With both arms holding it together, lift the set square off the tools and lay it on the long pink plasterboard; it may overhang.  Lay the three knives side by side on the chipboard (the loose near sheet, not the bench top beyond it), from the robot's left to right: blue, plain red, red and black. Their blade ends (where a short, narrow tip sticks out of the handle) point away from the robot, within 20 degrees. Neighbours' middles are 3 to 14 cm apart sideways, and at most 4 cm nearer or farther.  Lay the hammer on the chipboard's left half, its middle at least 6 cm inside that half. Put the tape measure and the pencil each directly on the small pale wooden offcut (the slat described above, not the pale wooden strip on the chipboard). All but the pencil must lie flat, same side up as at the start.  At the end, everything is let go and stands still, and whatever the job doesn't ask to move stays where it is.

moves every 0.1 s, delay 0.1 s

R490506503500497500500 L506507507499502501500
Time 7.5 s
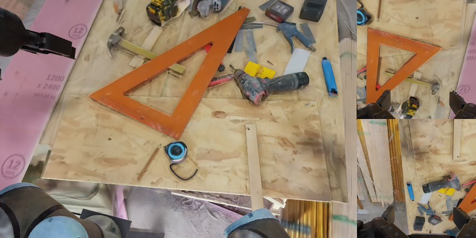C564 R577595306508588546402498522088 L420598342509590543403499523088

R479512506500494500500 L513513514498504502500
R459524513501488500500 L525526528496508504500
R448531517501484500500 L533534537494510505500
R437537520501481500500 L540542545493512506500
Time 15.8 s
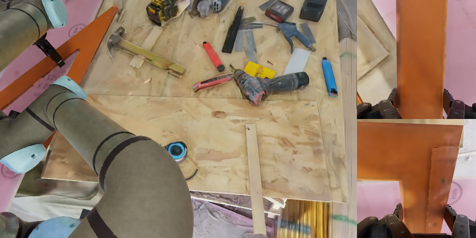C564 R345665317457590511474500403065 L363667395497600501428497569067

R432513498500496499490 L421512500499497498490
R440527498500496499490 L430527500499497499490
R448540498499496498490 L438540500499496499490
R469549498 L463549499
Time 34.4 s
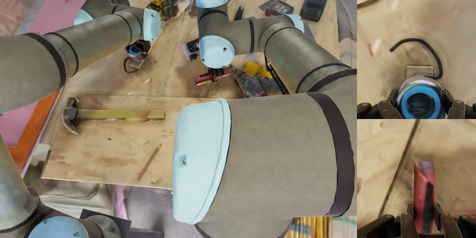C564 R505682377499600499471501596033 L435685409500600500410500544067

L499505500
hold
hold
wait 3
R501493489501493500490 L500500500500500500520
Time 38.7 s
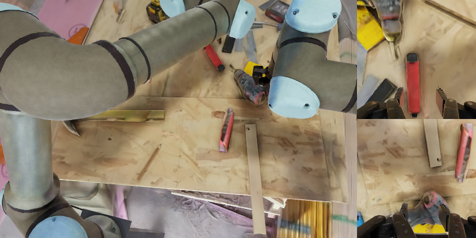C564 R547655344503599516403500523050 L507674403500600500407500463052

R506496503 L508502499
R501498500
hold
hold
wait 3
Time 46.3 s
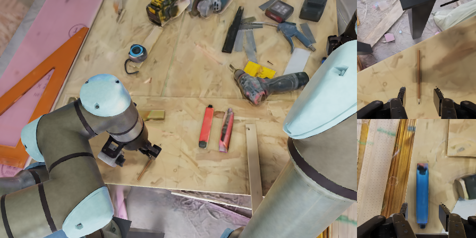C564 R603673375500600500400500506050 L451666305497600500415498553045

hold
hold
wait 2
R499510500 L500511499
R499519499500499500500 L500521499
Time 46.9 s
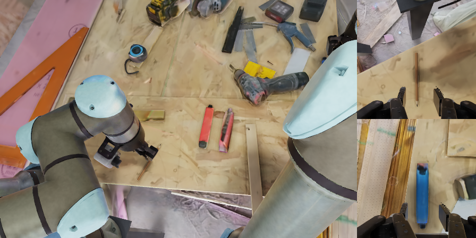C564 R603673375500600500400500506050 L451667305497600500415498553045

R498535498 L500538499500499500500
R497543498500498500500 L500547499
R498541499 L500546499
R499533500 L501537499
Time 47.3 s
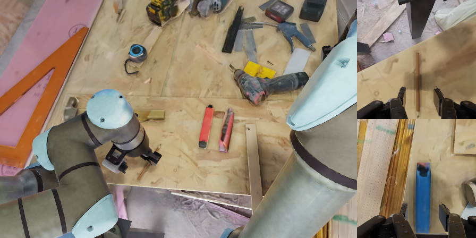C564 R603687374500600500400500504050 L451682305497600500415498552045

R499520500 L501523500
R498515500 L500516499
R499507500 L500507500
R499504500 L500503500
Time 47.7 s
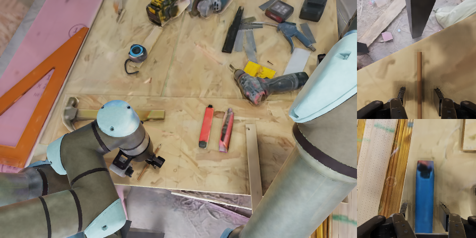C564 R603693375500600500400500504050 L451688305497600500415498552045

R499501500500500501460 L500500500500499500460
R499500500500500501460 L500500500500499500460
R499500500500500500460 L500500500500499500460
R500500500500500500469 L500500500500500500473
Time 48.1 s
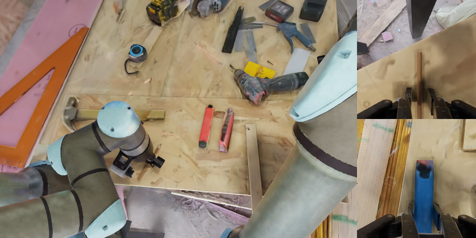C564 R602693375499600500400499504029 L451688305497600499414498552011

R500488500500500500471 L500497499500500501490
R499476500500500500471 L501499500500500500493
R500466500500500500471 L501486499500500500493
R501467500 L501475500500500500493
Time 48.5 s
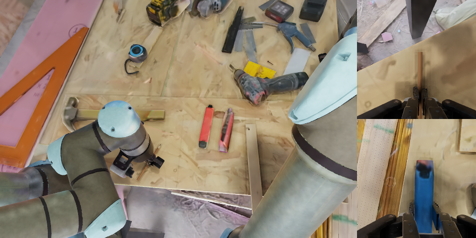C564 R602687374500600500400500504029 L451687304497600499415498552007

R500479501 L501467500
R500489501 L501469500
R500497501 L500482500
R500498500 L501491501
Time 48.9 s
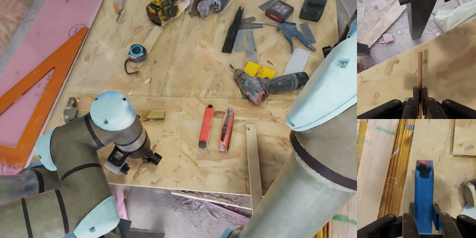C564 R602682374500600499400500504029 L451678304496600499415497552007

R500498500
R500498500
hold
hold
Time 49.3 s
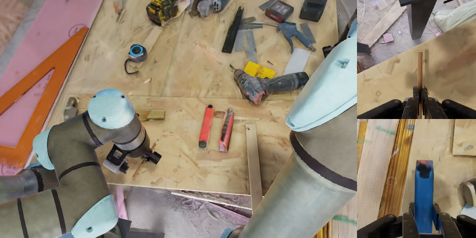C564 R602682375500600500400500504029 L451677304496600499415497552007

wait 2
R492490498 L500497511
R485480496 L499493523
R470461492500502500490 L499488546500499499493
R460450489 L499486560
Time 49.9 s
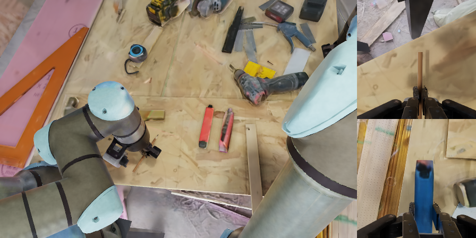C564 R598676373500600500400500504029 L451674312497600499414498552007

R445449484500503500490 L499489574500498499493
R437458481500503500490 L498493576
R428476478500503501490 L498497578500498500493
R425486478500503501490 L498499578
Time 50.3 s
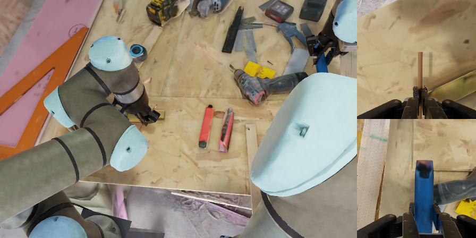C564 R580661367499600500400499508029 L451671335498600499413498550007

R423496477500503501490 L498500578500498500493
R423498478500503500490 L498501578
R423500477500503500490 L498500578500499499493
R422500477 L498501578500499499493
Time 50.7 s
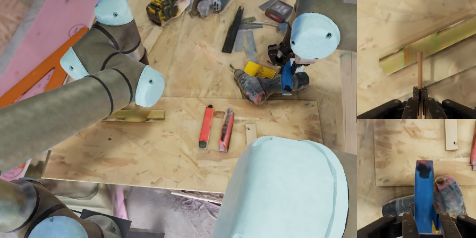C564 R549659358498600499401498512029 L450671367498600500412498548007

R423499477500503500490 L498501578
R423499477 L499501577500498500493
R423500477500503501490 L499501577
R422500477500503501490 L498501577
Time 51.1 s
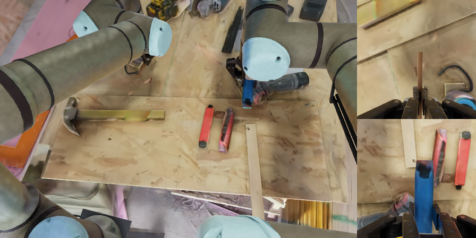C564 R522659349498600499401498515029 L449671395499600500411499546007

R422500477500504501490 L498502578500499499493
R422500477500503500490 L498503578
R426512477500503500490 L499517571500498499493
R429523479500503500490 L499530565
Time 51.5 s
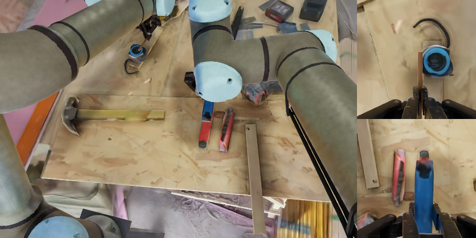C564 R494659340497600499402498519029 L448672424500600500411500545007

R452549485500503500490 L499541540
R471564491500503501490 L499541522
R491564496 L500531505
R495551499 L501522502
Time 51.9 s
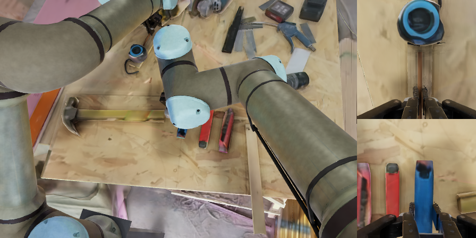C564 R481678336496600500403497523029 L447686435500600500410500544007

R499532500 L501510499
R499523500 L500507498
R499511499 L500502499
R499506499 L500502499
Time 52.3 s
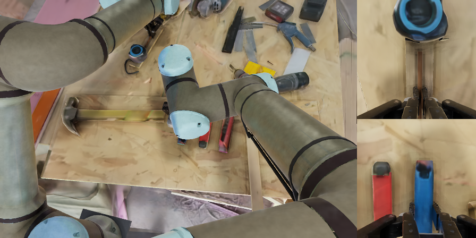C564 R481687336496600500403497523029 L448688435500600500410500545007

R500502499
hold
hold
R499501500500500499517 L501500499500499500514
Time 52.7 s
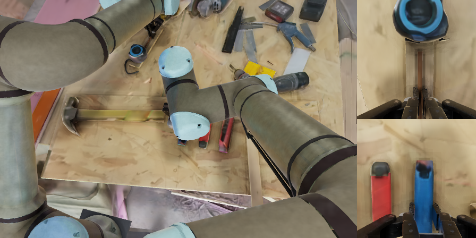C564 R481687336496600500403497523029 L447688435500600500410500545007

R499501500500500499517 L501500499500499500513
R500489500500500500517 L500489500500499500513
R500478500499500500509 L500476501
R500458501 L500456501
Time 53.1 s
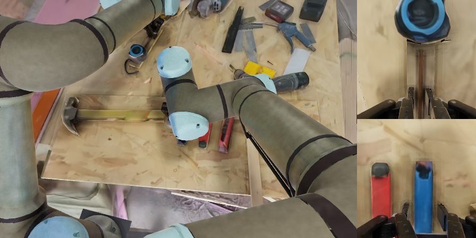C564 R481685336497600499403497523045 L448686434499600499410500544020

R500448502 L500444501
R500451501501500500540 L501449502501500500540
R500463501501500500540 L500461501501500500540
R500482500501500500540 L500480501500500500540
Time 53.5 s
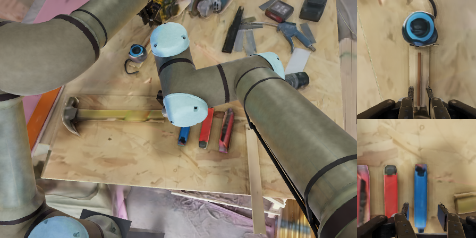C564 R481670336497600499403497523054 L448671434499600500410500544027

R500491501500500500526 L500489501500500499540
R500498500500500500513 L500497501500500499539
L500500500501500500526
L500500500501500500513
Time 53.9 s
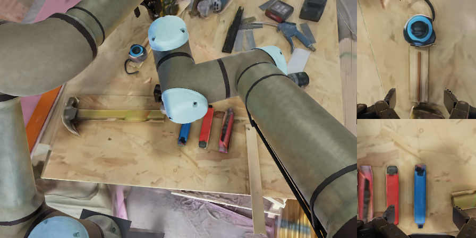C564 R481667336497600499403497523087 L448668434500600499410500544086

hold
L500497501
L499498500
hold
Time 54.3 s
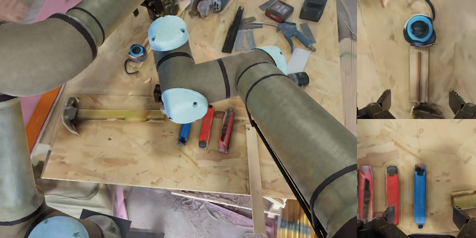C564 R481667336497600499403497523087 L448667435500600500410500544087

hold
hold
hold
hold
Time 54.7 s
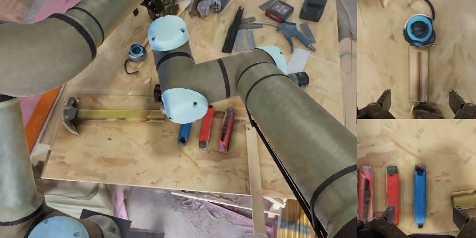C564 R481667336497600499403497523087 L448667434500600500410500544087

hold
hold
hold
hold
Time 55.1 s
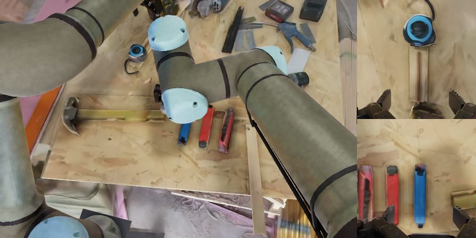C564 R481667336497600499403497523087 L448667434500600500410500544087

hold
hold
hold
hold
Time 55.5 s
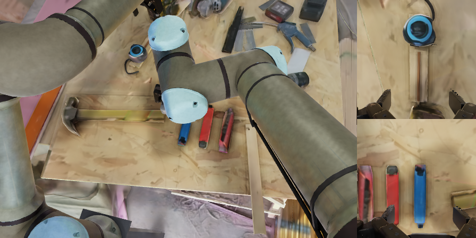C564 R481667336497600499403497523087 L448667434500600500410500544087

hold
